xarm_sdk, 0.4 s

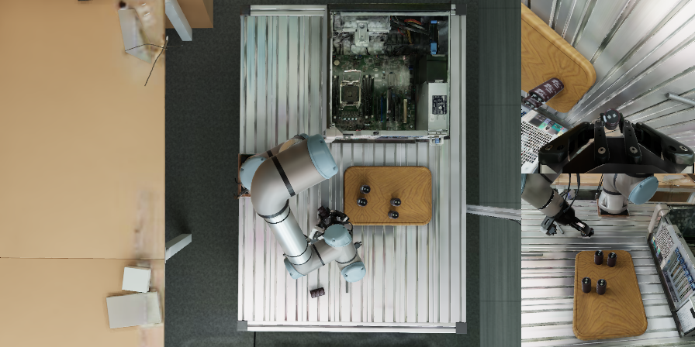R 239 -136 44, -22 56 -80, -76 -61 -22, 32. Camera 52 -37 2010, -2 2 -100, 100 1 -2
arm.set_servo_cartesian([239.1, -135.8, 44.4, -164.3, 34.0, -42.0])
arm.set_gripper_position(310)

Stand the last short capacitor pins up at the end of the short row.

arm.set_servo_cartesian([282.0, -136.9, 56.8, -157.1, 6.5, -9.7])
arm.set_gripper_position(0)
